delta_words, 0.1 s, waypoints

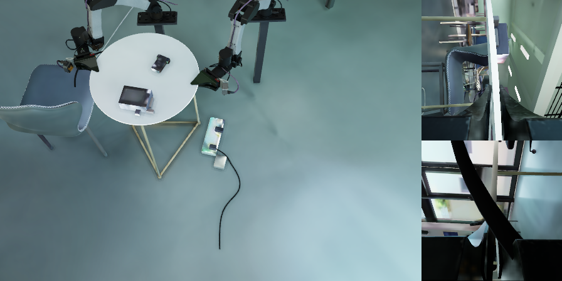R -572 1520 1112, 33 -2 -94, -2 100 -3, 8. L -112 1526 1032, -68 -6 -73, 5 -100 3, 8. Camera 2195, -2 90 44, 100 2 0

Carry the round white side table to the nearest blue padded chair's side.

R left 5 down 6 away 2 tipaway 3 tipright 3 open 20 L left 3 down 7 away 1 tipaway 3 ccw 1 tipright 4 open 20
